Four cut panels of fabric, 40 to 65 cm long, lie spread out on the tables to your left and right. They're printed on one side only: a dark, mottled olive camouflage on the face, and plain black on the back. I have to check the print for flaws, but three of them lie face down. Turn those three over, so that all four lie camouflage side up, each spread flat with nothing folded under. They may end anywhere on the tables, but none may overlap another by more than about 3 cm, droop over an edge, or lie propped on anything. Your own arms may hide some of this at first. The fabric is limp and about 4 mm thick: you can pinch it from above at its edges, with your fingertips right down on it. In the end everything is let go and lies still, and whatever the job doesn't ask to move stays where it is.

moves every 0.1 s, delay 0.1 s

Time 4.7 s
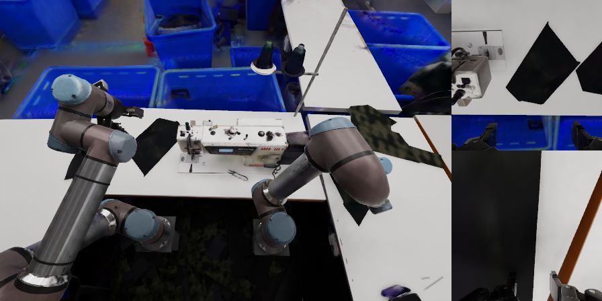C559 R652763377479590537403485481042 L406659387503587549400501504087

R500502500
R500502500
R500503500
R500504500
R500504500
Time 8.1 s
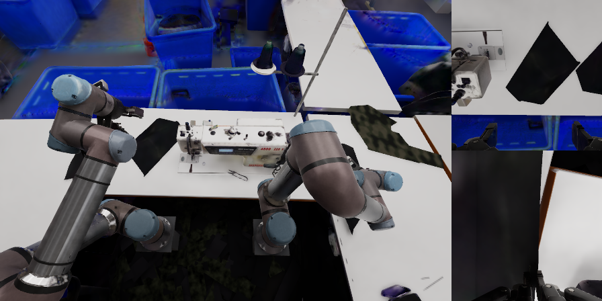C559 R644740364483582555401486490008 L406659387503587549400501504087

R523420493506512500492
R539424496503512500492
R554434497501511500492
R565442497500511500492
R574454497499510500492
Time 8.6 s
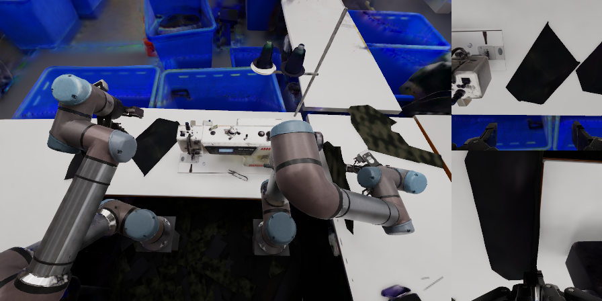C559 R653717362490579560401487501008 L406659387503587549400501504087

R580464497499509501492
R582477498498508501492
R581488498498507501492
R572497498497506501492
R563504499497506501492
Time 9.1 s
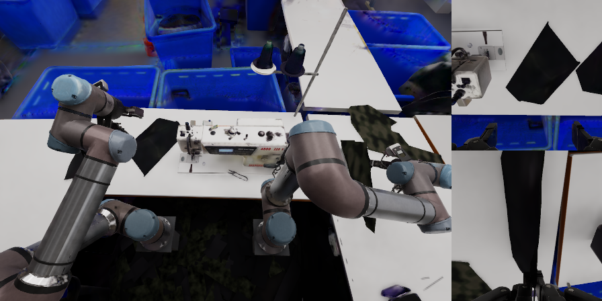C559 R677708360495580559401486510008 L406659387503587549400501504087

R548507500498504500492
R536508500498504500492
R523507500
R514505500
R507504500
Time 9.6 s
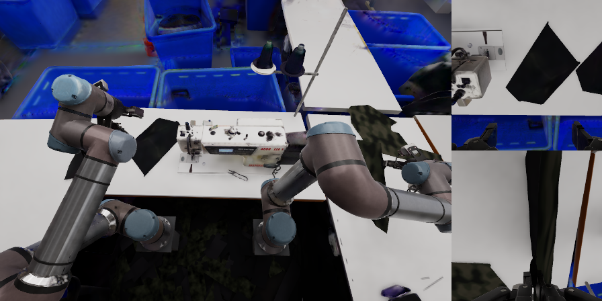C559 R689709360498582558402487515008 L406659387503587549400501504087

R504503501
R502502501
R501502501
R501502501
hold
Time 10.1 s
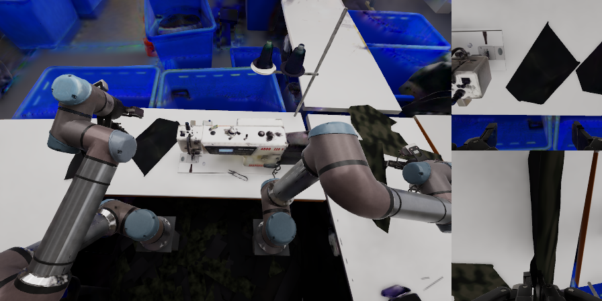C559 R690710360498582558402487515008 L406659387503587549400501504087

hold
R505502500
R510504500499501501492
R524511499497502501492
R537518499496504501492
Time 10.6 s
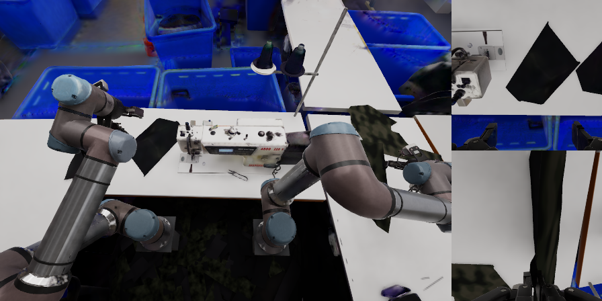C559 R692711360498582557402486516008 L406659387503587549400501504087

R548532498493505502492
R556543498491506502492
R557555498489506502492
R556563499488505503492
R555568499490504502492
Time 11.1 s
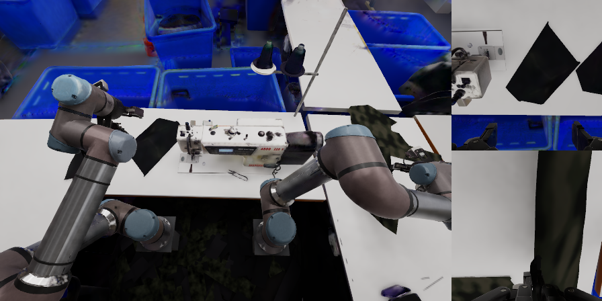C559 R707723360499587550403486522008 L406659387503587549400501504087

R554570499492502502492
R554571499494501502492
R554571498496501501492
R552569498497500501492
R550565498
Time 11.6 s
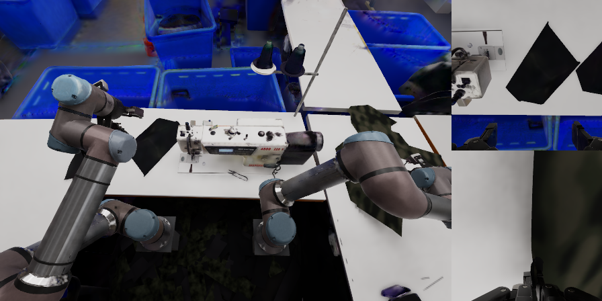C559 R724744359498590544404486525008 L406659387503587549400501504087

R543557499
R536550499
R527538499
R520529499
R512518498
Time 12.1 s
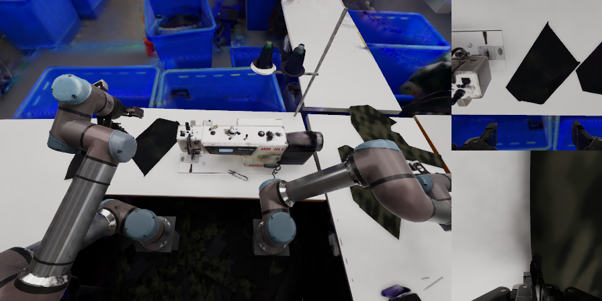C559 R735759359497590543404485525008 L406659387503587549400501504087

R507511498
R504505498
R502502498
R501501498
hold
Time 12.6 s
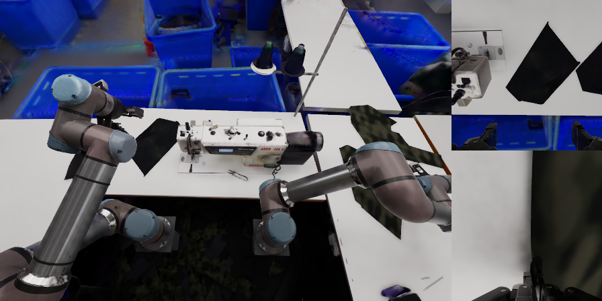C559 R737762359497590543404485525008 L406659387503587549400501504087

R500500499500500500534
R500499499500500500534
R500498500500500500534
R500497500500500500534
R500497501500500500525
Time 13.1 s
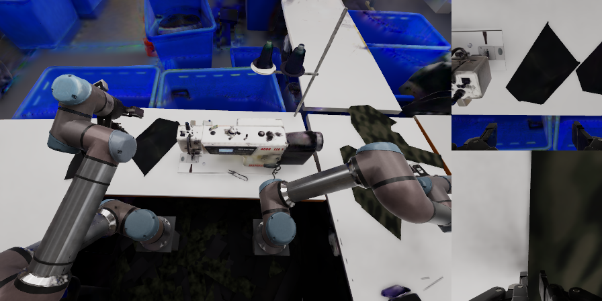C559 R737762359498590543404486525031 L406659387503587549400501504087

R500497501500500500510
R500497501
R500498501
R500498501
R500498501
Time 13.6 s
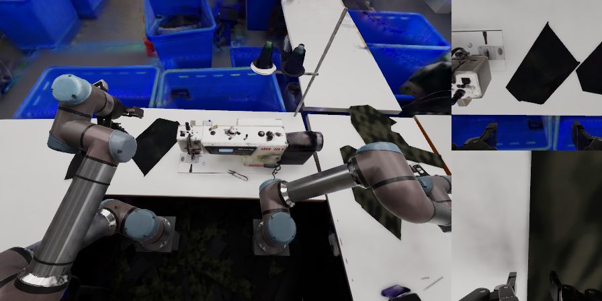C559 R737762359497590543404485525042 L406659387503587549400501504087

R500498500
hold
hold
hold
hold
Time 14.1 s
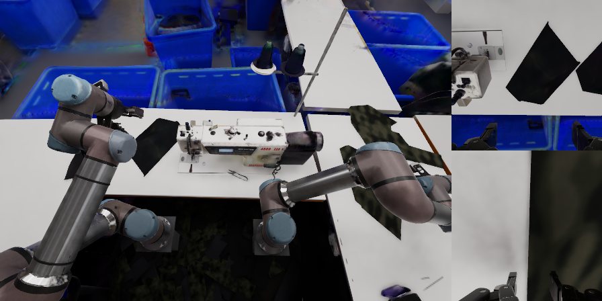C559 R737761359498590543404486525042 L406659387503587549400501504087

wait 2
R499496499 L494500502500500500460
R500492497 L489501504500500500460
R500479494 L473505509500500500460
R500466491 L458508514
R501449489 L440517519498501500464
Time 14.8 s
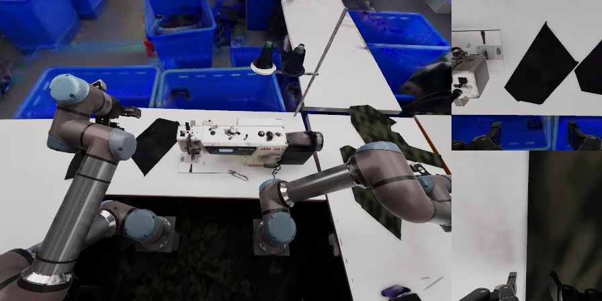C559 R737758358497590543404485525042 L402660388503587549400501504062

R502436488 L426525523497501500480
R502432490 L417534526495501501495
R501432491 L412541527493502501495
R501439494 L410547527492502501500
R501447495 L410551527491502501500
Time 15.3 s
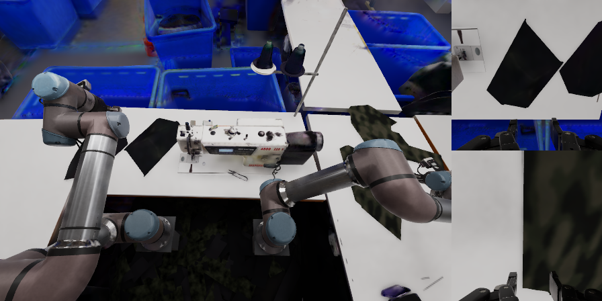C559 R737740355497590543404485525042 L379669396503590544400500505042

R501460496 L411554526490502501500
R501470497 L413557525489503501500
R501481498 L414560525488503501500
R501488498 L416562524487503501500
R501494499 L417564524486503501500
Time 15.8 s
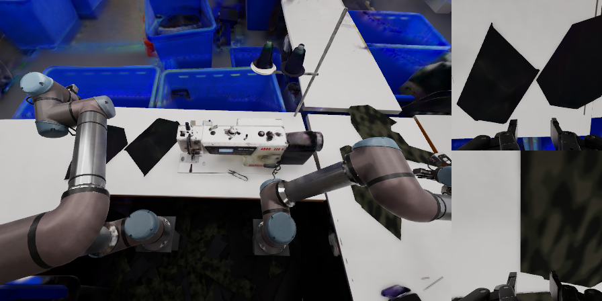C559 R737730355497590543404485525042 L353686404502594533400500507042

R501496499 L418565524486503501500
R501498499 L419567524486503501500
R501499499 L420569523486504501500
L422571522486504501500
L423572522487503502500
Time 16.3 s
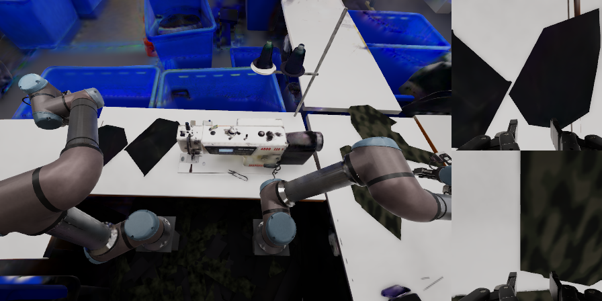C559 R737729355497590543404485525042 L329706412502598519401500511042

L424574522487503502500
L426576521488503502500
L428578521489503501500
L430579520490502501500
L433581520492502501500
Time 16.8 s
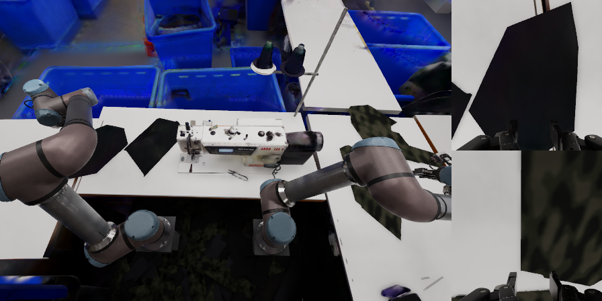C559 R737729355498590543404486525042 L307728419501600507401500514042

L435583519493502501500
L442580517495501501500
L448577515496501500500
L459568512
L468560509
